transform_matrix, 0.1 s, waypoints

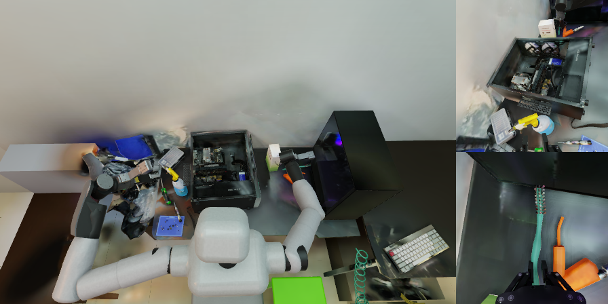R 573 -412 40, 22 -32 -92, -97 -17 -17, 12. L 373 319 366, 50 -52 -69, -85 -42 -31, 23. Camera -120 5 1346, 53 -1 -85, -2 -100 0
right matrix: 0.098 -0.971 0.218 0.573 -0.933 -0.166 -0.320 -0.412 0.347 -0.172 -0.922 0.040; gripper: 0.012
left matrix: 0.129 -0.854 0.505 0.373 -0.743 -0.420 -0.521 0.319 0.657 -0.308 -0.689 0.366; gripper: 0.023

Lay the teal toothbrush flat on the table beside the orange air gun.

right matrix: 0.141 -0.964 0.225 0.575 -0.927 -0.208 -0.312 -0.416 0.347 -0.164 -0.923 0.027; gripper: 0.005
left matrix: 0.131 -0.854 0.504 0.373 -0.743 -0.421 -0.520 0.319 0.656 -0.306 -0.689 0.366; gripper: 0.024
